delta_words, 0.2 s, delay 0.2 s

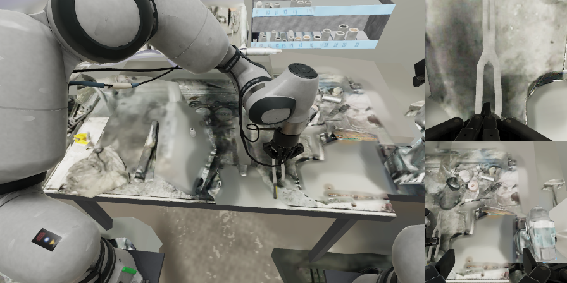R 439 309 402, 7 87 48, 99 -2 -11, 89. L 185 662 475, 0 100 0, 100 0 -10, 0. Camera 699, -5 75 66, 100 7 0

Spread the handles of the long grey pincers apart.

L right 1 down 12 near 1 tipaway 0
